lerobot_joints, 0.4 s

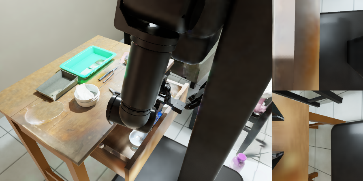R joints 15 -45 97 -89 139 41 66, 14 -188 -96, 66 -1 -75, 2 100 0, 57. L joints -5 15 -74 -85 -89 -16 -70, 126 -39 -134, 5 -1 -100, 0 100 -1, 82. Camera -166 576 642, 41 -63 -66, -84 -54 0
{"right_j1.pos": 15.3, "right_j2.pos": -45.0, "right_j3.pos": 96.7, "right_j4.pos": -89.3, "right_j5.pos": 139.4, "right_j6.pos": 41.0, "right_j7.pos": 65.8, "right_grip.pos": 53, "left_j1.pos": -4.8, "left_j2.pos": 15.3, "left_j3.pos": -74.1, "left_j4.pos": -85.0, "left_j5.pos": -89.0, "left_j6.pos": -16.5, "left_j7.pos": -70.4, "left_grip.pos": 77}

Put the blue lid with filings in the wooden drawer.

{"right_j1.pos": 15.7, "right_j2.pos": -41.6, "right_j3.pos": 95.7, "right_j4.pos": -82.4, "right_j5.pos": 136.8, "right_j6.pos": 43.0, "right_j7.pos": 62.3, "right_grip.pos": 53, "left_j1.pos": -6.8, "left_j2.pos": 13.0, "left_j3.pos": -77.4, "left_j4.pos": -77.5, "left_j5.pos": -88.7, "left_j6.pos": -14.1, "left_j7.pos": -65.5, "left_grip.pos": 71}
